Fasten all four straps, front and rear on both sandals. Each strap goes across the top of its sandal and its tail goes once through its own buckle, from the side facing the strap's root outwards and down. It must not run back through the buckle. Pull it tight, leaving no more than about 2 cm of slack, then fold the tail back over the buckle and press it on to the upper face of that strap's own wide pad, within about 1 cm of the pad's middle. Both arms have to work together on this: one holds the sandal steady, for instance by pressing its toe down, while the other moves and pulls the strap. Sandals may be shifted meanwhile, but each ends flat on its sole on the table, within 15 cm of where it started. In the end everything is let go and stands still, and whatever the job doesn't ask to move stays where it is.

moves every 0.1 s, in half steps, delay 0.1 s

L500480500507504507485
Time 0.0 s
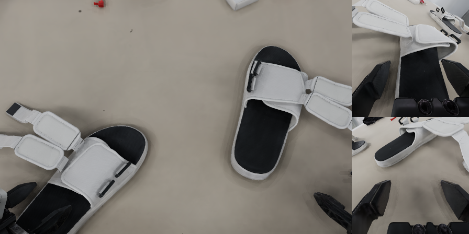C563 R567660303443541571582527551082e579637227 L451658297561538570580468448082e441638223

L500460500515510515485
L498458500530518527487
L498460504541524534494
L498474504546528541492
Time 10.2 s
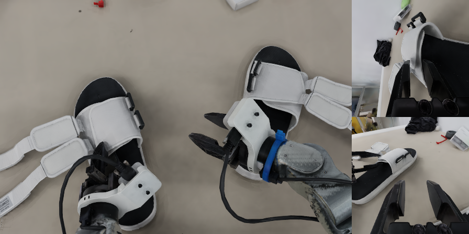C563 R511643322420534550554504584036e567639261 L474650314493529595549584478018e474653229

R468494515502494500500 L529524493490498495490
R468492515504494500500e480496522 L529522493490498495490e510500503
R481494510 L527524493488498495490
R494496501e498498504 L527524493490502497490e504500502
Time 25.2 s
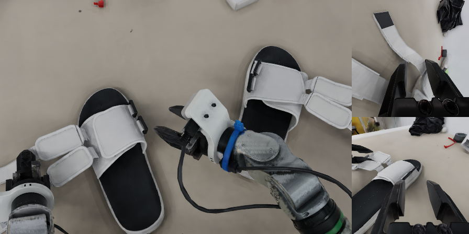C563 R497644325419534548552503585036e558639267 L440658310468553579509419558026e463651234

L505498511500502500490
L507496507500502500488
L510496505500504500492
L510496505500504502489
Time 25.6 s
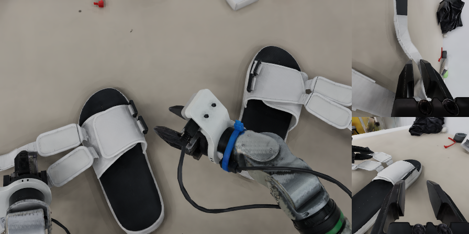C563 R497644325419534548552503585036e558639267 L439658311468553579509419558009e462651235

L510496505500504502493
L510496505500502500495
L510496505
L508496503
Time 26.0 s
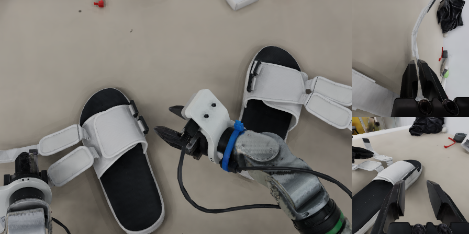C563 R497644325419534548552503585036e558639267 L439658312468553578509419558004e462651235

L506498503
L504498502
hold
hold
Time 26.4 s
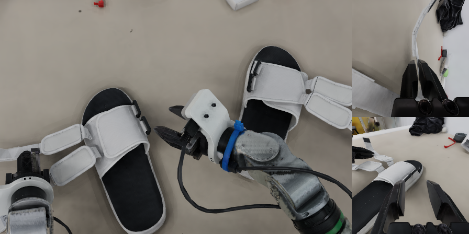C563 R497644325419534548552503585036e558639267 L440658312469553579510419558004e462651236

hold
L506490505499508514497
L507482509495514528497
L511474511492520539497
L509474511492520541497
L511474511492520541497
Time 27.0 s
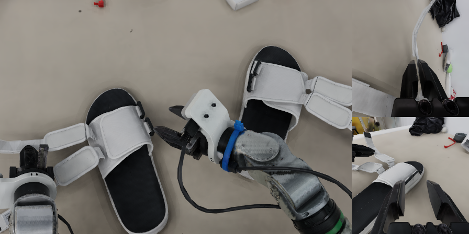C563 R497644325419534548552503585036e558639267 L441655313468551580524422559003e460650236

L511474511492518541497
L511472513492518541497
L511474511490518541497
L511472511490516541497
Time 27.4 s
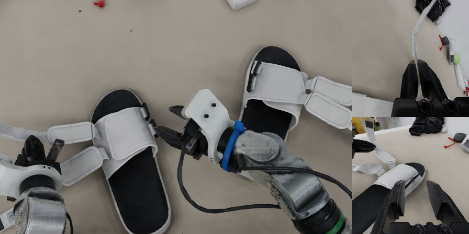C563 R497644325419534548552503585036e558639267 L443649316466545582552436557003e455647238

L513472511492516541497
L513472513492516543497
L513474513492514543497
L515476513492512543497
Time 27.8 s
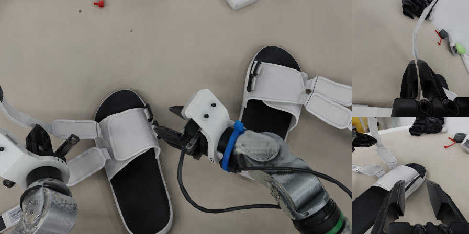C563 R497644325419534548552503585036e558639267 L446645318465541584570452553003e451645241

L515478513492512543497
L517478514490512543497
L515480513490512543497
L515484513490510543497
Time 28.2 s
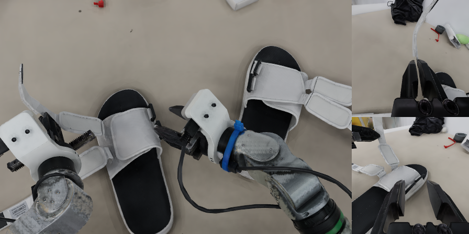C563 R497644325419534548552503585036e558639267 L451639322463535586586478546003e449641247

L513488511490508543497
L509490511488508543497
L505494511488508543497
L503496508488508543497
